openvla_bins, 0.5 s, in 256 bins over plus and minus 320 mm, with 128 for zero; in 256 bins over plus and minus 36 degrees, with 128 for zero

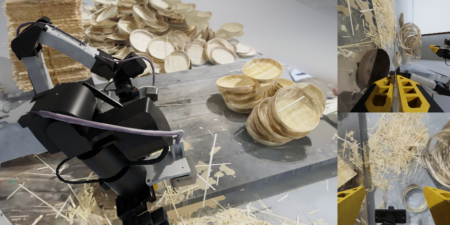R -19 165 527, 45 65 61, 23 57 -79, 94. L -103 16 964, 37 79 -49, 2 -53 -84, 2. Camera 738, 0 -82 -57

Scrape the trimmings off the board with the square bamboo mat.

128 128 128 128 128 128 255 124 147 143 108 132 140 40
